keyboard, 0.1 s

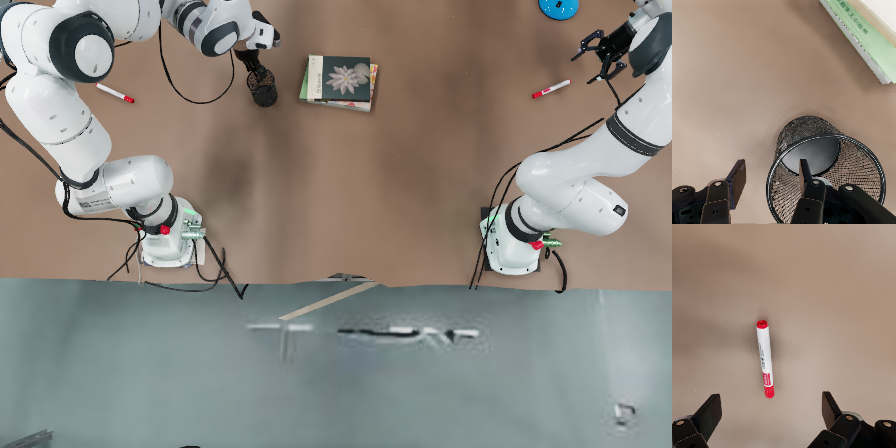R 780 1172 770, -46 86 -21, 41 0 -91, 87. L -259 1188 772, 0 100 0, 64 0 -77, 48. Camera 1268, 0 97 23, 100 0 0

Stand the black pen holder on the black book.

R> d9 f9 w7
